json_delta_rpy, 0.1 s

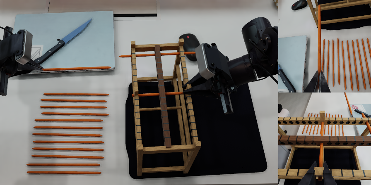R 360 -134 201, -2 86 -51, 100 1 -1, 12. L 449 223 177, 10 -74 -66, -99 0 -15, 5. Camera 0 2 830, 49 -3 -87, -6 -100 1

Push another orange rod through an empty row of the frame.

{"right": {"grip": 0.00}, "left": {"position": {"x": 0.1, "y": -9.8, "z": 0.6}, "rotation": {"roll": 0.0, "pitch": -0.3, "yaw": 0.1}, "grip": 0.00}}
